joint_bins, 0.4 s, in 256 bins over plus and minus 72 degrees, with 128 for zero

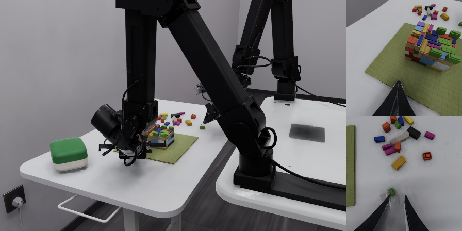R joints 59 101 31 -3 34 61, 224 -123 32, 57 -10 -81, -15 -99 1, 24. L joints -3 122 39 29 47 47, 346 155 16, 33 -75 -57, -91 -41 1, 0. Camera -72 841 409, 38 -86 -34, -91 -40 0

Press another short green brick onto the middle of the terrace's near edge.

109 119 127 123 94 76 67 128 128 128 128 128 128 0
